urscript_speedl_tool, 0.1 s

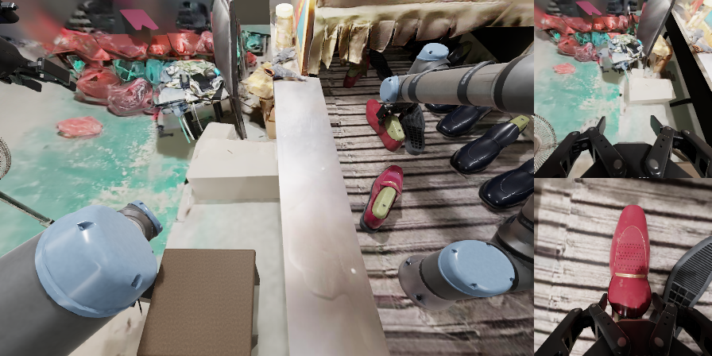R 510 694 736, -1 100 7, 98 0 19, 87. L -534 338 502, 1 88 47, 100 0 -3, 87. Camera 752, -2 83 55, 100 2 0

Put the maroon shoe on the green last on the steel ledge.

speedl(in_tool([0.002, -0.001, 0.007, 0.00, 0.00, 0.00]), a=5) # right
rq_move(0) # right
speedl(in_tool([0.000, 0.000, 0.000, 0.00, 0.00, 0.00]), a=5) # left
rq_move(1) # left
